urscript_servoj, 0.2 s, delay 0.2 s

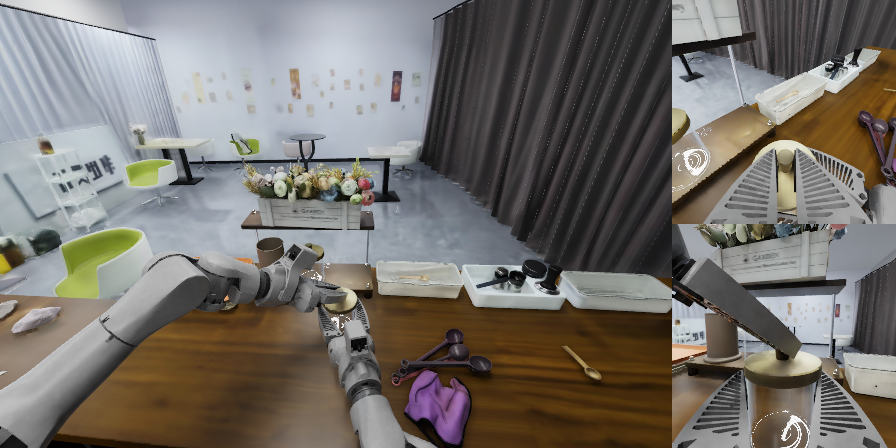R joints -48 -23 -53 -98 17 7 -42, 598 24 79, 98 19 -5, 19 -98 0, 94. L joints 30 46 24 -122 -46 57 -14, 595 23 129, 53 -63 -57, -77 -64 0, 22. Base. Camera 54 22 609, 89 1 -46, 0 -100 -2
servoj([-0.8426, -0.4002, -0.9325, -1.7191, 0.2902, 0.1224, -0.7293]) # right
rq_move(56) # right
servoj([0.5171, 0.7975, 0.4118, -2.1242, -0.7993, 0.9960, -0.2526]) # left
rq_move(208) # left
set_base([0.000, 0.000, 0.0000])

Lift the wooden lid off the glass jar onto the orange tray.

rq_move(71) # right
servoj([0.5068, 0.7898, 0.3749, -2.1546, -0.8331, 1.0545, -0.2292]) # left
rq_move(221) # left
set_base([0.000, 0.000, -0.0002])
